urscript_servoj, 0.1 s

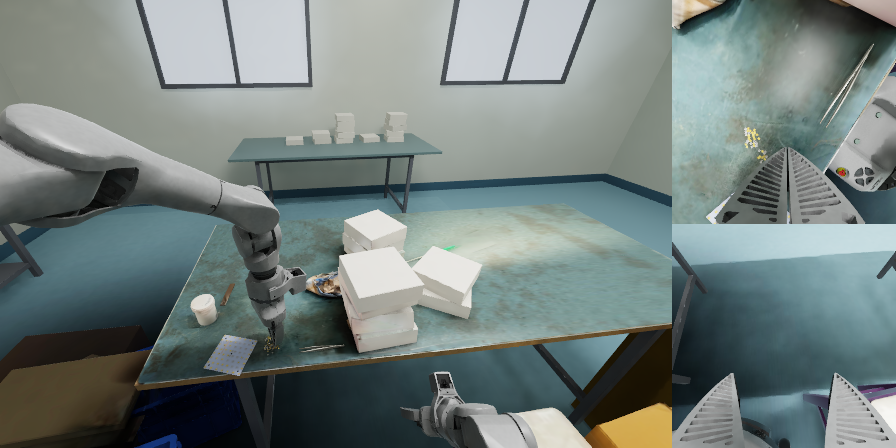R joints -67 0 0 -102 -1 -55 1, 438 -224 -193, 50 1 -87, 1 -100 0, 119. L joints -52 27 133 -83 -95 55 -11, 510 185 23, 0 1 -100, -81 -59 0, 0. Base. Camera 44 27 655, 86 0 -50, -1 -100 0
servoj([-1.1653, 0.0086, -0.0033, -1.7771, -0.0148, -0.9616, 0.0110]) # right
rq_move(3) # right
servoj([-0.9119, 0.4680, 2.3219, -1.4485, -1.6496, 0.9551, -0.1966]) # left
rq_move(255) # left
set_base([0.000, 0.000, 0.0000])

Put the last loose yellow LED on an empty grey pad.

rq_move(2) # right
servoj([-0.9410, 0.4874, 2.3570, -1.4987, -1.5458, 0.9101, -0.2775]) # left
set_base([0.000, 0.000, -0.0003])
